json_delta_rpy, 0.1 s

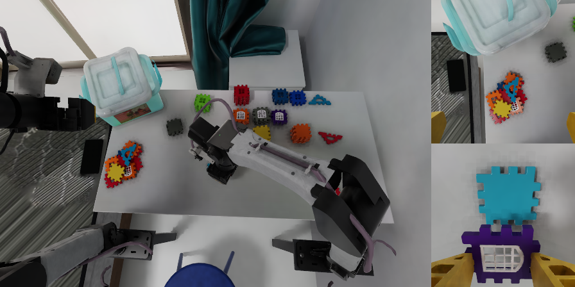R 231 1 52, 1 2 -100, 89 -45 1, 43. L 273 348 309, 47 0 -88, -2 -100 -1, 94. Camera 54 -5 719, 36 6 -93, 6 -100 -4

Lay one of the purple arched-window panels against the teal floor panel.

{"right": {"position": {"x": -0.1, "y": -0.3, "z": -0.6}, "grip": 0.30}}
